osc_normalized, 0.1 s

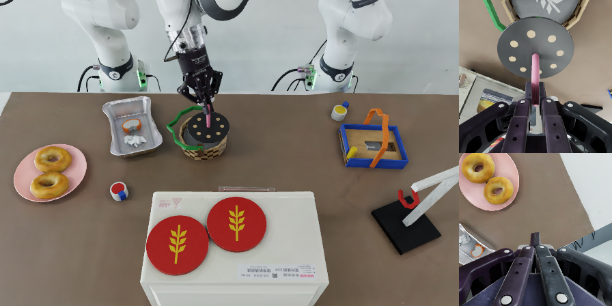R 343 -608 326, 0 0 -100, -50 -87 0, 0. L 399 -63 192, 38 26 -89, -60 80 -2, 11. Camera 1059 -40 887, -59 4 -80, 2 100 3

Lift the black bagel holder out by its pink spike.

[0.000, 0.000, 0.000, 0.000, 0.000, 0.000, 1.00, 0.142, 0.074, -0.066, 0.000, -0.001, 0.036, 0.99]
